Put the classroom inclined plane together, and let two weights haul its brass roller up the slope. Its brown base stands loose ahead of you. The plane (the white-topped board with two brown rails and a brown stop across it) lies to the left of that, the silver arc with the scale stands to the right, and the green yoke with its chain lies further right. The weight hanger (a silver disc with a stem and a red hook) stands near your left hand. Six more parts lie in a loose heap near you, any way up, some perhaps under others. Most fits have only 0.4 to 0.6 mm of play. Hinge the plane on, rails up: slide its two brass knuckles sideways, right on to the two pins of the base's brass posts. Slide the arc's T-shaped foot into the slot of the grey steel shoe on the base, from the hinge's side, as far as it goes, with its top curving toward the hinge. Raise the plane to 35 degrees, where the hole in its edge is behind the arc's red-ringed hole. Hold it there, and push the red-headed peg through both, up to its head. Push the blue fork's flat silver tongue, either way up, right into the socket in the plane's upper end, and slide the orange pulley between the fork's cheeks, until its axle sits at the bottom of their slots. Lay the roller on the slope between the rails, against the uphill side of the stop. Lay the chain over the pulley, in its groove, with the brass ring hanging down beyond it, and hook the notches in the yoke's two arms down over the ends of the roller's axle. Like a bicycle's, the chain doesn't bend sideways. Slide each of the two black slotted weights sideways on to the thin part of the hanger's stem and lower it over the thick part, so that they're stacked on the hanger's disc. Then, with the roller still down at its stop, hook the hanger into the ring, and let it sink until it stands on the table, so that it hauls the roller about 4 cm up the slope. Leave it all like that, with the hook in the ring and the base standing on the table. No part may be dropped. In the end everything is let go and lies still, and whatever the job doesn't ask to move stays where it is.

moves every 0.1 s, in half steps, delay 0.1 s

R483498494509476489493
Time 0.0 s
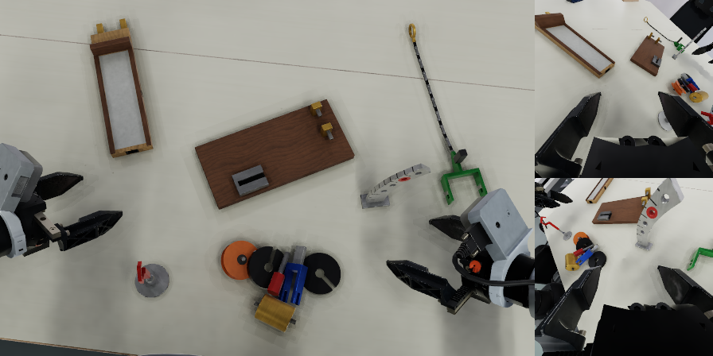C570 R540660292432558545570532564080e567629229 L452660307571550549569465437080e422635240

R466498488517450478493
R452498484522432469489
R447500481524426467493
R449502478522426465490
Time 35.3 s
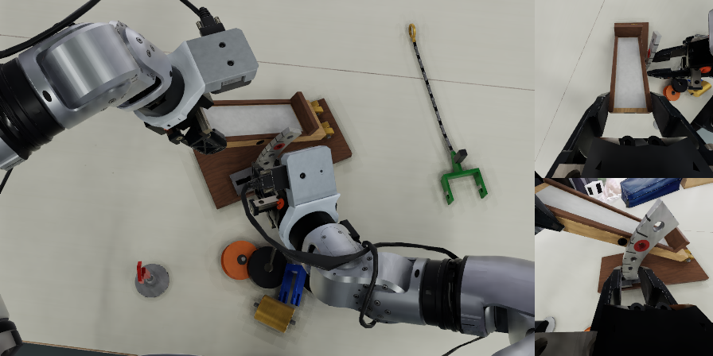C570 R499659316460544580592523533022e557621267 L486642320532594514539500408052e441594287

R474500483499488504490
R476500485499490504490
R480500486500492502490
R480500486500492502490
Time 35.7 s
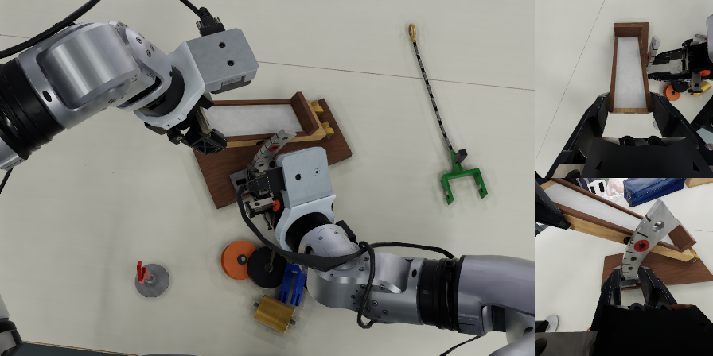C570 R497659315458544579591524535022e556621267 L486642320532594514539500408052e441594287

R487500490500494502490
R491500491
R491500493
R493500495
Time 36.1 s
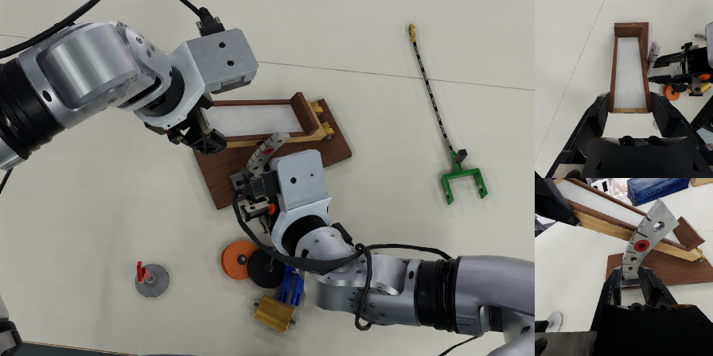C570 R495659314456544578590524537022e556622268 L486642320533594514539500408052e441594287

hold
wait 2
R500500500500498502490
R498500500500494502490
R496500499500496502490
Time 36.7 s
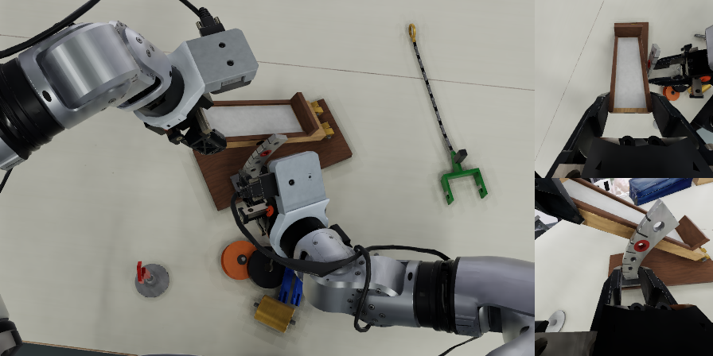C570 R495659314454544578589525538022e556622268 L486642320533594514539500408052e441594287

R492500499
R494500499
hold
hold
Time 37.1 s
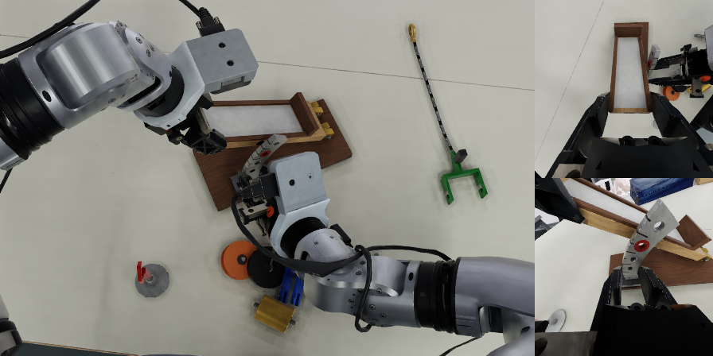C570 R495659314454543577589525539022e556622267 L486642320533594513539500408052e441594287

hold
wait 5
R498500500500500500517
R500500500500500500517
R504500501500502500511
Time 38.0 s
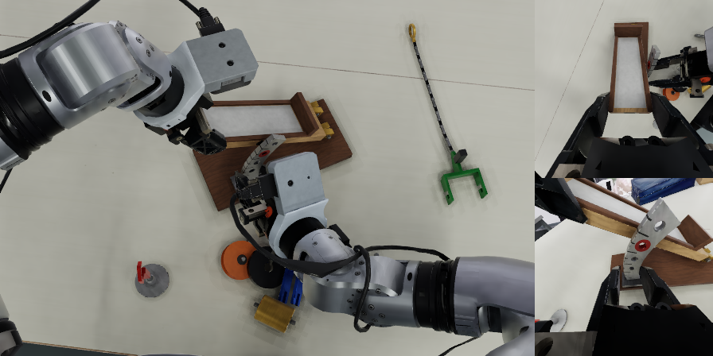C570 R494659313453543577588526540031e556622267 L486642320533594513539500408052e441594287

R508502503
R525490477
R542476452
R567480427499508496500
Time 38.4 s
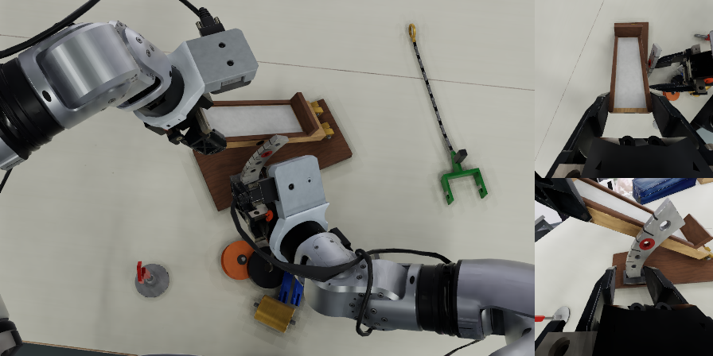C570 R495658311453543577588525540037e558621266 L486642320533594513539500408052e441594287

R582492417499512492500
R593504411501514490495
R595508411503514490495
R597510411503514492494
